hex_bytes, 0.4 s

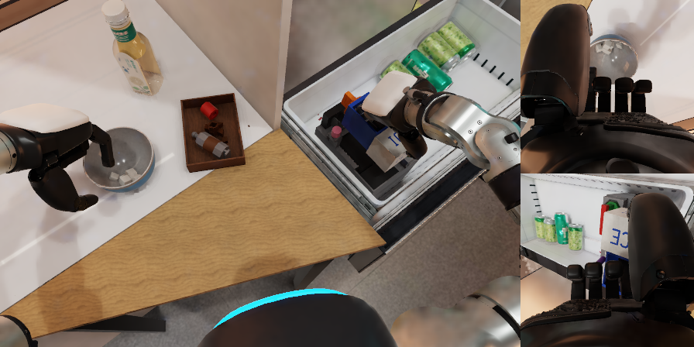R 251 582 338, 6 99 -13, -58 14 80, 61, tips -66 61 190, -70 140 196, -56 85 122, -74 95 117, -93 101 109. L -244 493 215, 34 94 -8, -24 1 -97, 47, tips -25 -62 199, -26 -130 205, -29 -83 134, -49 -88 131, -70 -93 128. Camera 630, 0 91 41, 100 0 0

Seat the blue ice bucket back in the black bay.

7EA8389427FE8068068AF800800800800800800800800800800800800800800800800800800800800800748800800800800800800800800800800800800800800800
